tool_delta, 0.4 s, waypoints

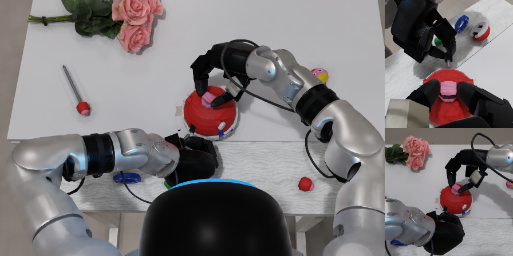R -14 726 332, -47 71 -52, -75 -1 66, 19, tips -8 64 126, -12 91 123, -48 36 55. L -72 799 262, -21 65 73, 51 71 -49, 16, tips 17 73 123, 17 95 127, 51 47 52. Camera 845, -6 93 35, 100 6 0

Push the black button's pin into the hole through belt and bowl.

R500500500500500500481 L503501502499500500484i500500500
